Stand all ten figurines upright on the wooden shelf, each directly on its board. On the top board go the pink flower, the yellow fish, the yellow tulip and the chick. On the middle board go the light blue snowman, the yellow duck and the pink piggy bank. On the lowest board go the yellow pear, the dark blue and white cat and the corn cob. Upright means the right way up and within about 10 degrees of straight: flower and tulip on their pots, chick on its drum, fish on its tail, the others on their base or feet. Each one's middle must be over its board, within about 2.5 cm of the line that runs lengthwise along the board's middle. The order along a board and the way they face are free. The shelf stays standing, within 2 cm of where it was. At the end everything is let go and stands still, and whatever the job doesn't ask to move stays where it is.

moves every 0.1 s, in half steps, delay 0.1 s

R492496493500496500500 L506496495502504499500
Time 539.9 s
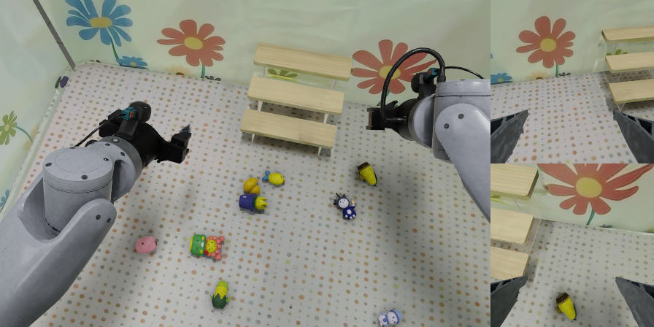C565 R569662345503585553600499497078e601611239 L466657341525558578595503468079e405639230

R485490487500492500500 L513492490503510498500
R467478467501478502500 L523484480505526496500e436446506
R454468452501466502500e535454470 L528478474509538496500e414422510
R449462443503450500500e540438464 L530478467511556501500
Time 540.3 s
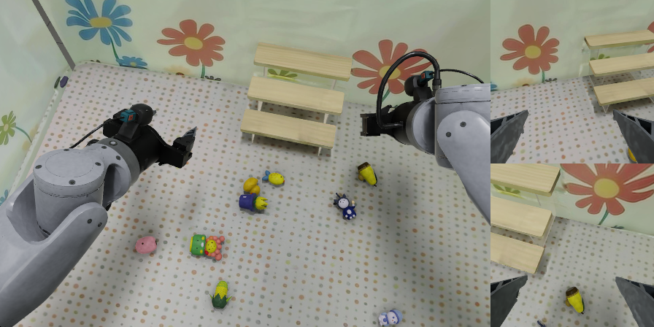C565 R563659341495585553600500509078e603609237 L471654338537554575589500455079e399633231

R452454444506440501500 L533478464510566503500
R461460449504440502500 L524478472507570510500
R466468456503440500500 L523480475508572514500
R464468457504436502500e515442493 L523478477504570522500
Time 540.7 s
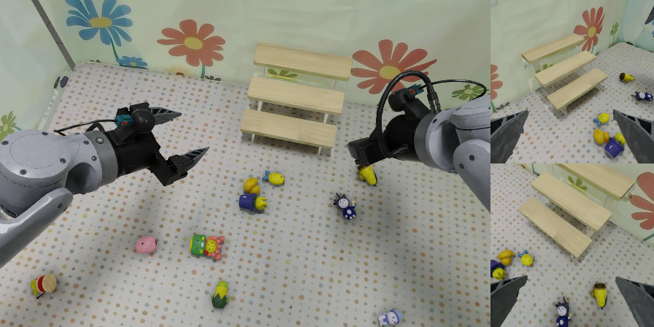C565 R552652330471583548586502550078e609599231 L480649330569551551557505418079e386616238

R459462456505430504500e510442503 L526476478499568528500
R457454450506430501500 L533464477494562532500
R447448447506430501500 L543458474491556534500
R444454450504444502500 L549452472490542530500
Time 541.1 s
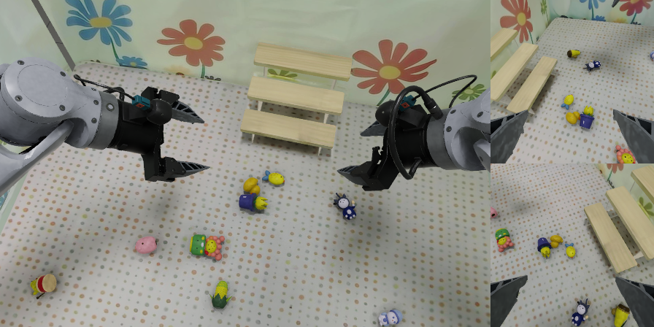C565 R541645318448581528550502587078e611590231 L485646322572568512509507401079e389610255

R445458454504460502500 L551454474489530526500
R459472466503476500500 L537468479494518515500
R475482481503486500500 L526478488498508507500
R491492492 L508494494
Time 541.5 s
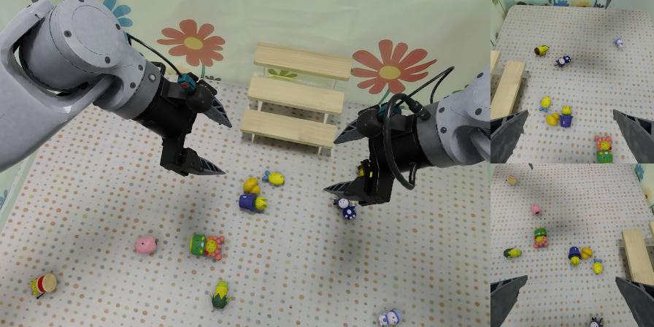C565 R532638310442580516526500597078e610587233 L493639316561579494490500400079e398607271

R498498497 L504498499e498486504
Le496488501
L497500502
hold
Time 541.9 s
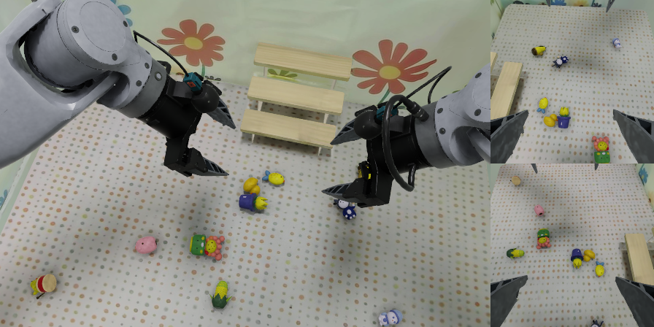C565 R531637309441579515524500597078e610587233 L494638316560579493489500401079e399606272

hold
R506502501 L504508505502502506500
R511504501 L509516511503506510500
R532514506498504501500 L522534516505516524494
R547522509500506503500 L530548522510524536494
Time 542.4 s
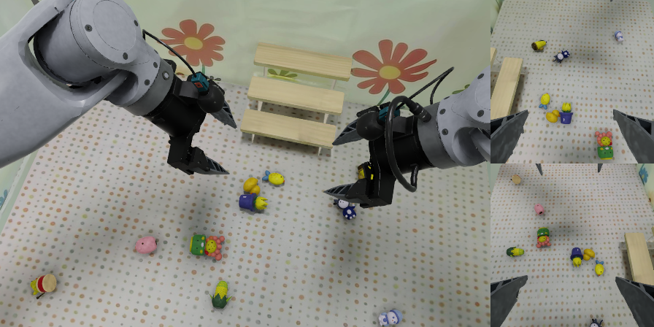C565 R533638309441579515524499597078e610587232 L494641318554584493486501401078e402604276

R570536509501512504482 L535560523512534549486e590440582
R584542511500514507482 L534570524515538559489e613424585
R594546511499516508476 L526584528517540565485
R594546511499518508485 L529592525516542563490
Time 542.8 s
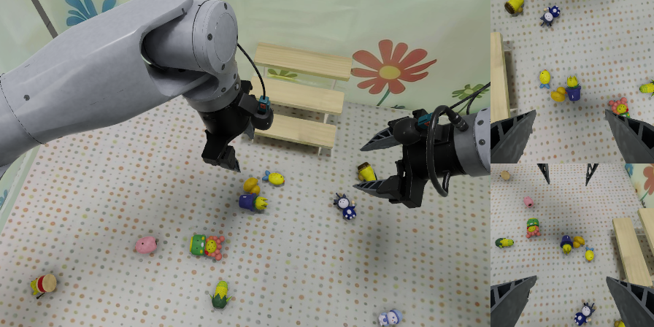C565 R546644312439576520530499595058e612588227 L500656323519598493464500407062e421595290

R577540509499514506492 L530608522513536556489
R562534505500508503500 L531618521512530549493e655498512
R538522504 L524610515507520535500e629508497
R524516502 L516590518507514525500
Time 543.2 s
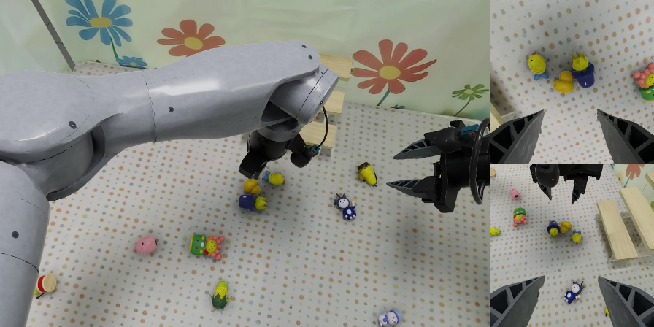C565 R560650314437574525537499593047e613589222 L505678328482598501444491418049e449593296

R508508501 L511560511504508512500
R502504499 L508540501502504506500
L504516502e520498497
L502506499e512492499
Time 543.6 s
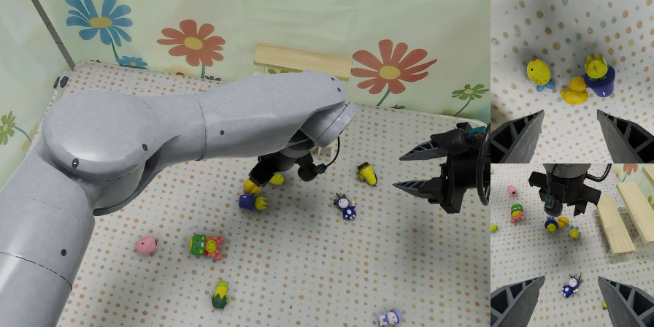C565 R562651314438574526537500593047e613589222 L507689330473596505441488420049e461597294

L499498506
L501498502
hold
hold
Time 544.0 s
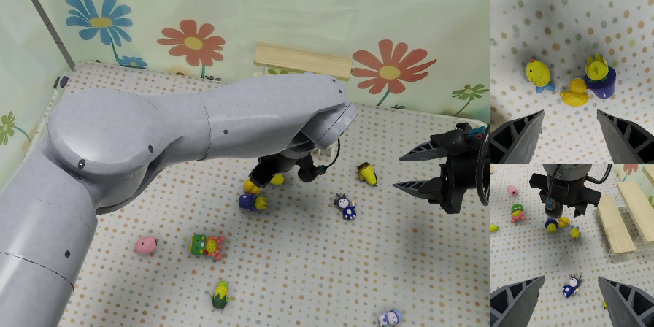C565 R562651314438574525537500593047e613589222 L507689330473596505441488420049e462597294

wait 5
L497510500500500500495
L492518499500502500495
L482540496498502501494
L475558497498502501500
L473560498
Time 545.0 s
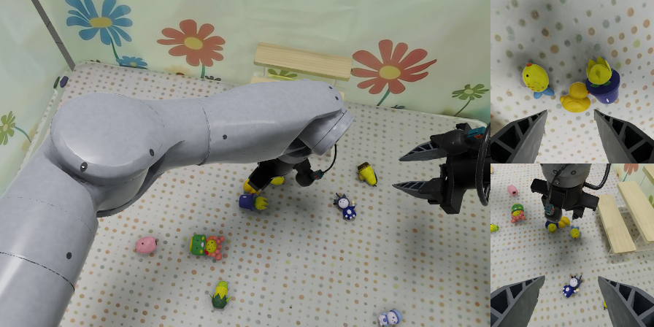C565 R562652314438574525537500593047e613589222 L506694330473596506439488421042e462599293

L477550500e504516495
L486532501e506504498
L491514502
L497504502500500500476
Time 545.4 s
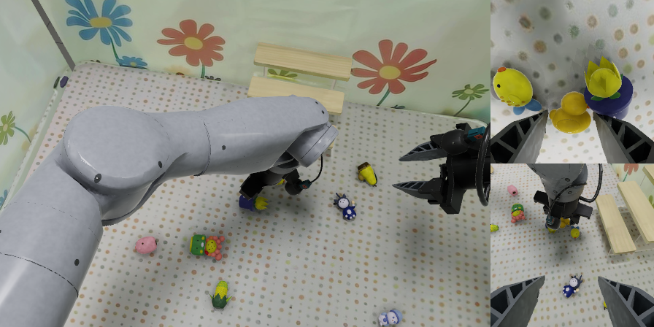C565 R562652314438574525537500593047e613589222 L503702329473596505440487421041e463602292

L498500501500500500476
L498500501500500500481
L498500501500500500481
L498500501500500500481
hold
L498496501
L500490500
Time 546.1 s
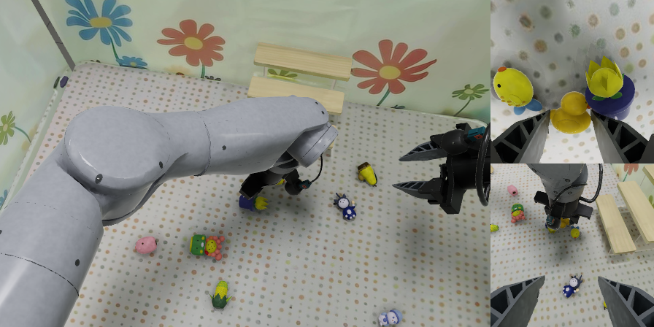C565 R562652314438574525537500593047e613589222 L503702330473596506439488421037e462602292

L503468500502496496490
L504450499501494492490
L509446508513476467490
L514450515523458445490
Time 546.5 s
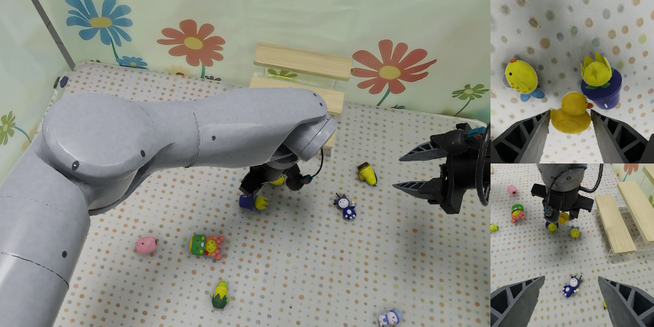C565 R562652314438574525537500593047e613589222 L504696330479598507443494418037e456599294

L511458524524452436490
L518466527523452435490
L521472527523452435490
L520474530523452435490
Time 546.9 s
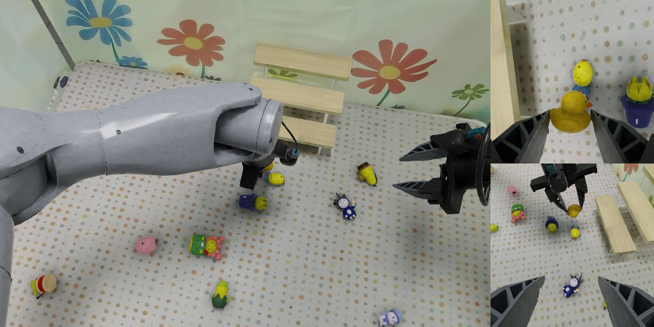C565 R562652314438574525537500593047e613589222 L509687337519594527479531407037e430605290

L522476531521452436490e434590424
L522478531521452436490e459588420
L524476535521452436490
L524478535521452436490
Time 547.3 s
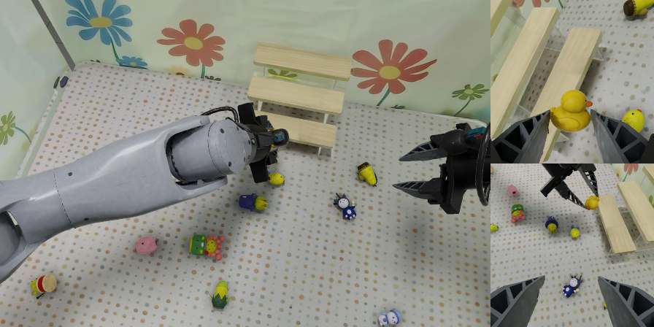C565 R562652314438574525537500593047e613589222 L514680346545570555529547417037e418622276

L528478537521452436490
L528482534520452437490
L528482537521452436490
L531480537521454436490
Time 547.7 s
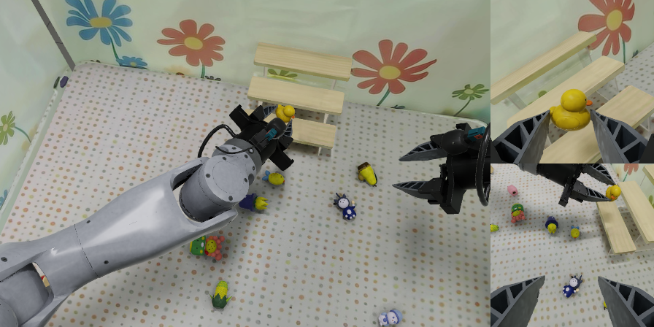C565 R562652314438574525537500593047e613589222 L519672356546534582575535444036e425638262

L530494545521454439490
L530504555522454440490
L525524549511470461490
L522530541504486482490
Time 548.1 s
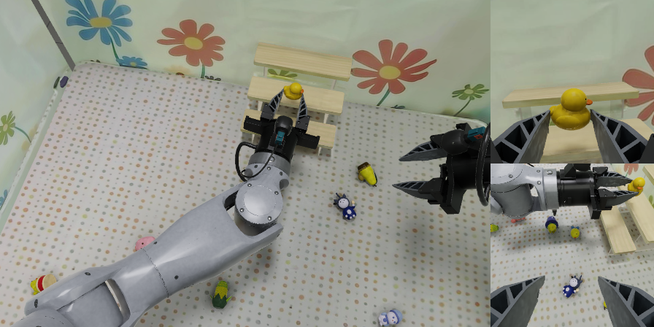C565 R562652314438574525537500593047e613589222 L525670366525503597597503475036e447645257

L506518531502494493490
L505512516
L502504509
L501500504
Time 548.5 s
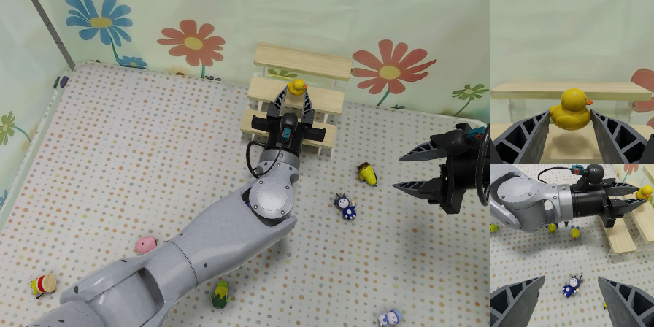C565 R562652314438574525537500593047e613589222 L526674371521500598598499479036e457643260

hold
hold
L502502503497500500490
L504504505496500501490
L505510506485500504490
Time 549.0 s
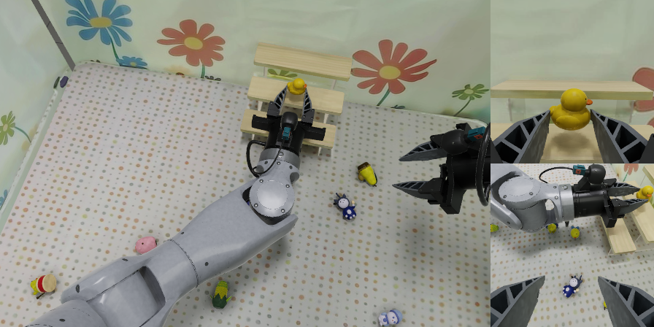C565 R562652314438574525537500593047e613589222 L526674371521501598598499479036e457643260

L504516509476502505490
L504508509488502501490
L499506508
L500510503
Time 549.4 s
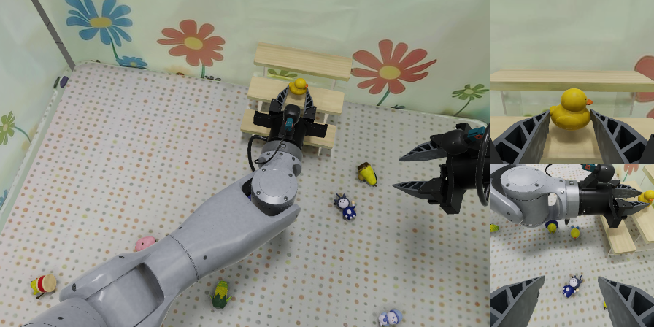C565 R562652314438574525537500593047e613589222 L527677373522512597598499478036e457643261

hold
L502500499500500500517
L502500499500500500517
L502500499500500500513
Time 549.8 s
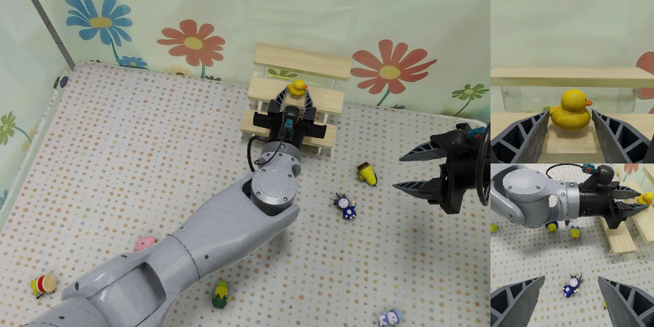C565 R562652314438574525537500593047e613589222 L527678373521512597598499479045e458643261

hold
hold
hold
L499498496
L497496490
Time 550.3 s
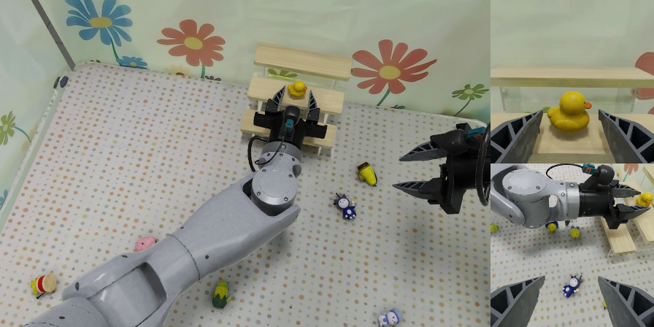C565 R562652314438574525537500593047e613589223 L528677373522512597598499478051e457643261

R491508504 L491494472
R483518508499502498500 L486492455
R458542517496502495500 L469490436494528505500
R435562524497500492500 L450490425489554509500
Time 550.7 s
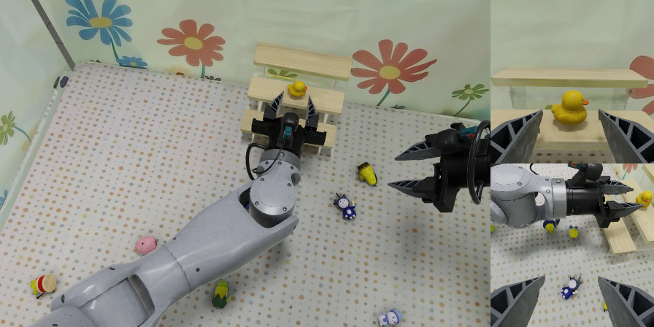C565 R560654316439575526539500592047e612590225 L527675366525513596597499475051e449644257

R408582531494496489500 L405494439490562513500
R397594536491496484500 L388500452490564513500
R388598538491496482500 L370500461491556512500
R386598539492496483500 L367502461491550512500
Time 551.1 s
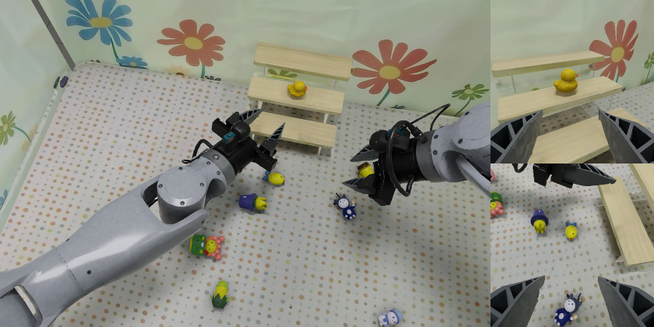C565 R544671323447582523540500592047e606597239 L511675353564523573575500434051e416639254

R397586533493496488500 L383504466494534509500
R411576528496496491500 L398502475498520507500
R439550519 L436506479498512504500
R462530509 L457506490
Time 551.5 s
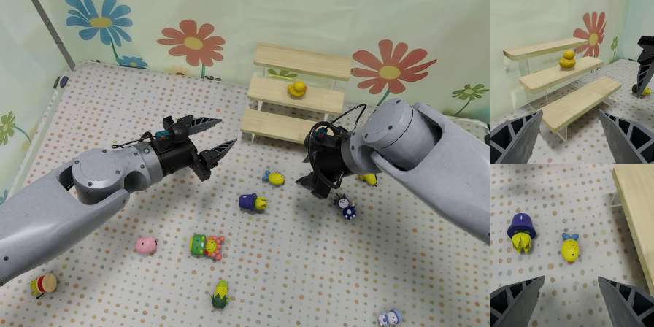C565 R527687330454587519538500592047e594605254 L491675346578528555558500418051e398626252

R486512505 L484502495
R496506501 L493500498
hold
hold
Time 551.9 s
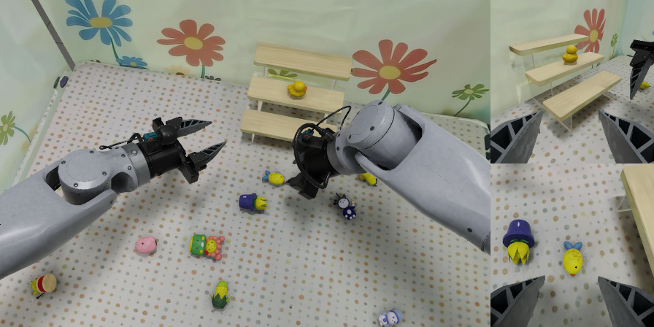C565 R523690331454587518538500593047e590607256 L487675345578529555557501418052e396624251

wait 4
R497508502
R491516504
R479538506
R470554510
